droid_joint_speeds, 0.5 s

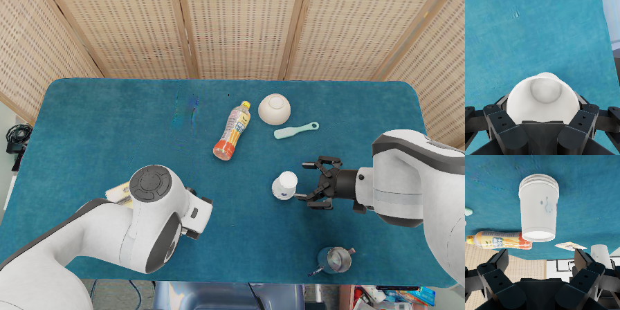R joints 13 7 -27 -146 76 120 -11, 455 -195 133, 24 77 -59, -96 30 0, 85. L joints 1 -12 -23 -162 -9 151 50, 340 124 106, -1 1 -100, -95 32 1, 69. Camera 214 -22 867, 39 3 -92, 4 -100 -1

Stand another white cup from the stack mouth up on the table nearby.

[0.04, 0.16, 0.10, 0.06, 0.19, 0.04, -0.09, 0.00, 0.05, 0.20, -0.01, 0.00, 0.18, 0.19, -0.13, 0.19]
